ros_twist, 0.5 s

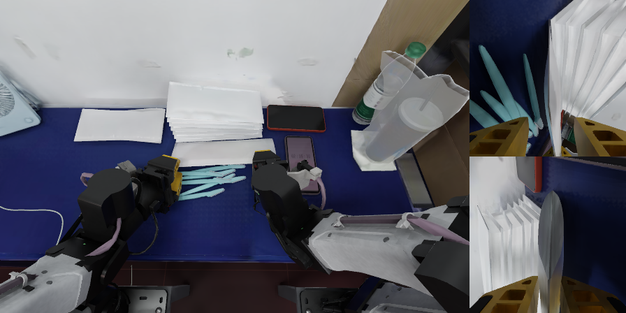R 305 -61 48, 88 14 -45, -45 -2 -89, 13. L 271 133 59, 81 -36 -46, 49 -3 87, 32. Camera 59 1 539, 46 0 -89, 1 -100 0

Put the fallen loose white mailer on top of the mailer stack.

right_twist: {linear: {x: 0.000, y: 0.000, z: -0.001}, angular: {x: 0.00, y: 0.00, z: 0.00}}
right_gripper: {position: 0.009}
left_twist: {linear: {x: 0.017, y: -0.017, z: -0.016}, angular: {x: 0.05, y: 0.00, z: 0.09}}
left_gripper: {position: 0.032}
